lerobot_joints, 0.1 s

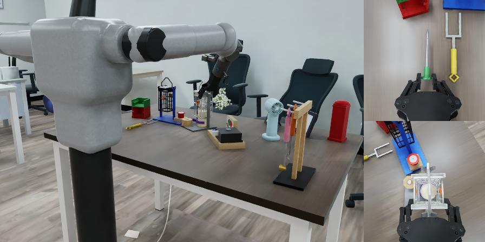R joints 94 13 -109 -39 66 32 50, 633 -44 158, 23 52 -82, 91 -42 -1, 67. L joints -82 85 105 -124 -114 27 41, 402 321 70, 52 -3 -85, -3 -100 1, 24. Camera -606 -781 417, 79 56 -26, 58 -81 0
{"right_j1.pos": 93.9, "right_j2.pos": 13.1, "right_j3.pos": -108.7, "right_j4.pos": -39.3, "right_j5.pos": 66.1, "right_j6.pos": 31.5, "right_j7.pos": 50.5, "right_grip.pos": 92, "left_j1.pos": -82.3, "left_j2.pos": 85.5, "left_j3.pos": 104.9, "left_j4.pos": -123.5, "left_j5.pos": -113.9, "left_j6.pos": 27.2, "left_j7.pos": 41.3, "left_grip.pos": 33}

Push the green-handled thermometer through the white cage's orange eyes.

{"right_j1.pos": 93.9, "right_j2.pos": 13.1, "right_j3.pos": -108.7, "right_j4.pos": -39.3, "right_j5.pos": 66.1, "right_j6.pos": 31.5, "right_j7.pos": 50.5, "right_grip.pos": 35, "left_j1.pos": -83.0, "left_j2.pos": 81.0, "left_j3.pos": 104.1, "left_j4.pos": -123.6, "left_j5.pos": -115.6, "left_j6.pos": 26.9, "left_j7.pos": 43.9, "left_grip.pos": 0}
